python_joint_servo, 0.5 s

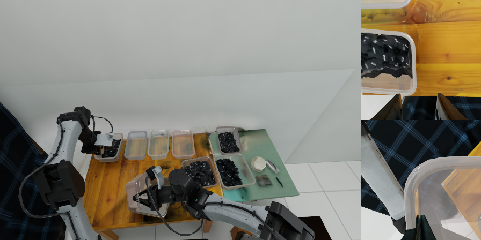R joints 53 76 38 25 -35 42, 158 106 228, 2 98 -19, 64 -16 -75, 2. L joints 10 119 115 -81 5 100, 413 326 160, 10 -6 -99, -99 -1 -10, 32. Camera -88 -58 887, 68 0 -74, -4 -100 -3
right.servo_j([0.926, 1.325, 0.661, 0.432, -0.606, 0.740])
right.gripper.move(0.002)
left.servo_j([0.179, 2.069, 2.008, -1.416, 0.081, 1.741])
left.gripper.move(0.032)

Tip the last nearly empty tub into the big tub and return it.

right.servo_j([0.811, 1.350, 1.043, -0.470, -0.760, 0.098])
right.gripper.move(0.000)
